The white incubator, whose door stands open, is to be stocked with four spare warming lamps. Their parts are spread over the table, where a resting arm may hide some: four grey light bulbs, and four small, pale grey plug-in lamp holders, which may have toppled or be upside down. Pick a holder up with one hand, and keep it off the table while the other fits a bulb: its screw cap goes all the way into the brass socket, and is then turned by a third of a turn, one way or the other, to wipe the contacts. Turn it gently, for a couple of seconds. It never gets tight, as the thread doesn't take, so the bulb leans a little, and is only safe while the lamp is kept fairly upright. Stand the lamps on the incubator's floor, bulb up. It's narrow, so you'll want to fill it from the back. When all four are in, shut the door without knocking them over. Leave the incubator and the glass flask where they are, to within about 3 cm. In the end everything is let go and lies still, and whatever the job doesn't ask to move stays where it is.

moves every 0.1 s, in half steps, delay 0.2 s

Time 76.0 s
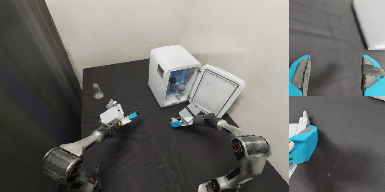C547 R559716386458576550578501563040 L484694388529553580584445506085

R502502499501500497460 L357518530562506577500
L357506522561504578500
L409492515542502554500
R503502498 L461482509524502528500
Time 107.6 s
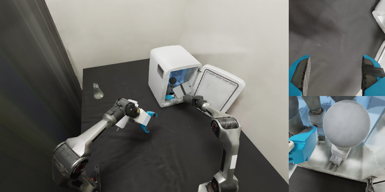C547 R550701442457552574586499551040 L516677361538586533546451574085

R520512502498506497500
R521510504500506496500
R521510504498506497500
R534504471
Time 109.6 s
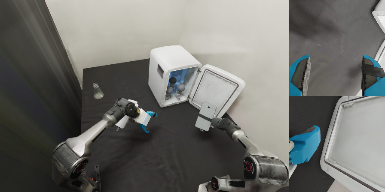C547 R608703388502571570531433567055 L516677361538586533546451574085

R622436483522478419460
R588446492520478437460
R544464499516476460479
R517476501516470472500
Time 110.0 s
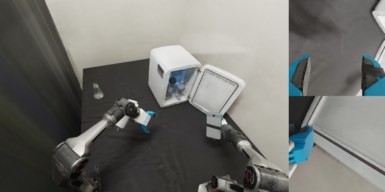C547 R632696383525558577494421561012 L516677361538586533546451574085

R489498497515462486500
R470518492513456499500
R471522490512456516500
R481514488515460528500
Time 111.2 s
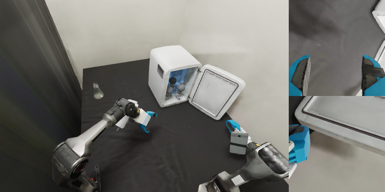C547 R644693376493536593481408534000 L516677361538586533546451574085

hold
hold
hold
hold
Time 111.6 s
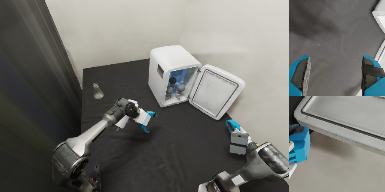C547 R643693376492535593481408534000 L516677361538586533546451574085

hold
R528502532
R558502566
R578498588
R588498592
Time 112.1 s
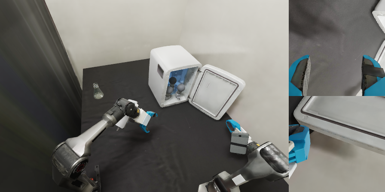C547 R645693378491535593481408533000 L516677361538586533546451574085

R573502594
R554506598
R524506600
R504506596
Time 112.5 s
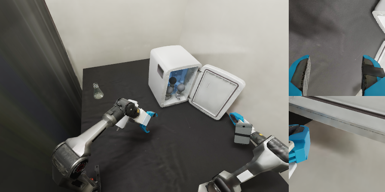C547 R657693393491535593480408533000 L516677361538586533546451574085

R489506595
R485504595
R473504556
R464502517500502500500
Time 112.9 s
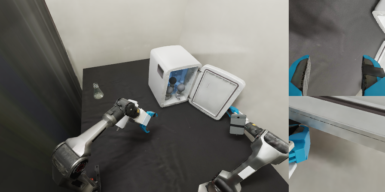C547 R656696409490536593481408533000 L516677361538586533546451574085

R460500480
R456494461501494497500
R442490446501492495500
R433486435502490496500
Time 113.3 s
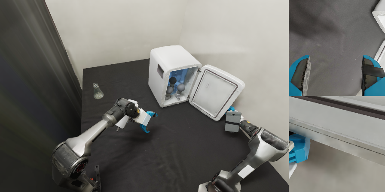C547 R652698411492536593484408535000 L516677361538586533546451574085

R424488427502490496500
R416488426502490496500
R405490431504488495500
R397490436504488495500
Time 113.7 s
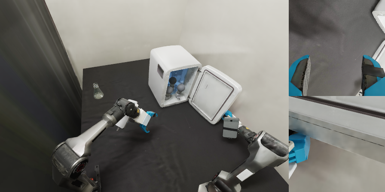C547 R642698400489536592483408534000 L516677361538586533546451574085

R392490444502488496500
R390490449502488496500
R393492457502490496500
R390496463501490497500
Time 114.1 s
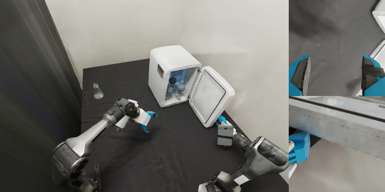C547 R627698389484536592480408533000 L516677361538586533546451574085

R388496472501490497500
R390498475501490497500
R392500483501492497500
R391500488501492497500
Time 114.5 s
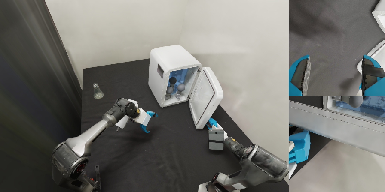C547 R608697383479536591478408531000 L516677361538586533546451574085

R395498500501492497500
R400496508501492497500
R401494522501494497500
R398492533502494499500
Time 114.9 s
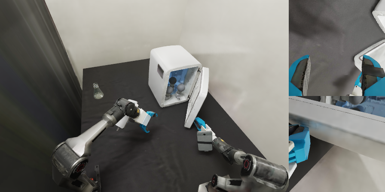C547 R590697382473536590476408530000 L516677361538586533546451574085

R401490545502494499500
R402490551502494499500
R412490552502494499500
R422490549502494499500
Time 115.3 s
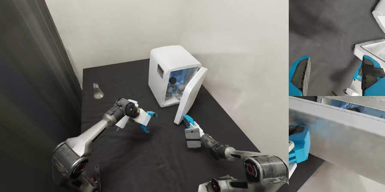C547 R572697387469536588474408529000 L516677361538586533546451574085

R431492548502494499500
R434492546502492499500
R439494546500492500500
R440494548500492500500
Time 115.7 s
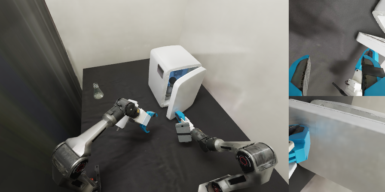C547 R561697396467536587473408528000 L516677361538586533546451574085

R447494541500494500500
R456494536501494502500
R465494530
R468494528
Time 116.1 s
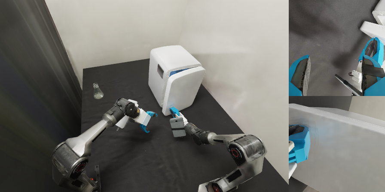C547 R553697403464536586472408527000 L516677361538586533546451574085

R470492525502494499500
R472492524
R477492516
R480492510
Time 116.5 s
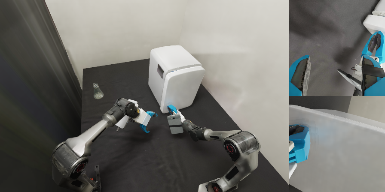C547 R550697408464535586472408526000 L516677361538586533546451574085

R482490509
R482490509
R482490509
R482490509
R482490509
R482490509
R498482473500496500540
R516474437500496500540
R524454416503496501538
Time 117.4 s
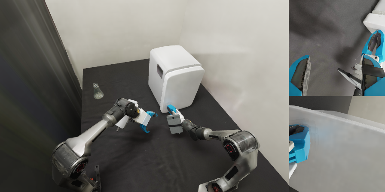C547 R549697408463536586471408527006 L516677361538586533546451574085

R530446410503498501518
R520464439501498502505
R508482467
R501494486
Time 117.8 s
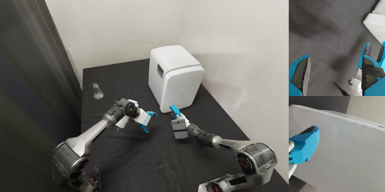C547 R553691396462535586471408525049 L516677361538586533546451574085

R499498491
R500498493
R500498493
R499498494
